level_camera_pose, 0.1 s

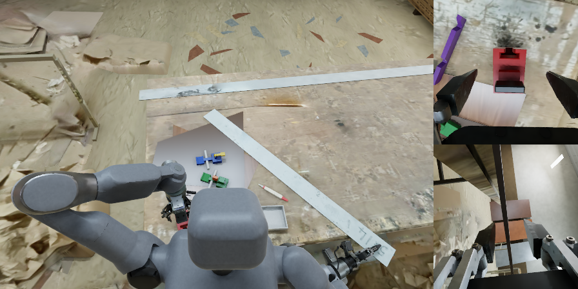R 756 1136 237, 91 0 41, 0 -100 0, 41. L -123 1006 320, 4 99 -15, -95 -1 -30, 88. Camera 1141, 2 82 57, 100 -2 0
R689784309591500541500400500041 L469751330504599485405499470088

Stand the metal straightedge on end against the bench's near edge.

R689784309591500541500400500035 L469751330504599485404499470088
